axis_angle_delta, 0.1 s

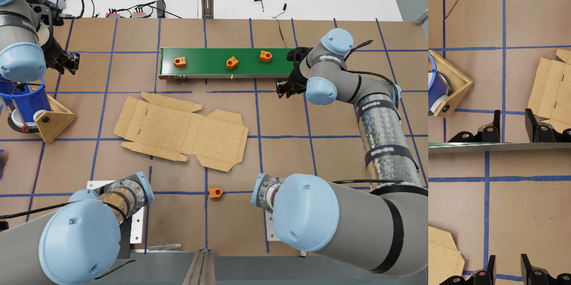R 428 -323 190, 7 11 -99, 4 -99 -11, 30. L 419 425 369, 16 15 -98, 2 -99 -14, 30. Camera -30 -29 987, 31 -1 -95, -1 -100 1

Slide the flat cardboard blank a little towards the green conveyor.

right position: -5.3 6.3 -5.7; rotation: 0.76 0.09 -0.64 11.8
left position: -2.4 10.8 -0.8; rotation: 0.65 -0.76 0.00 8.6; gripper: 3.0
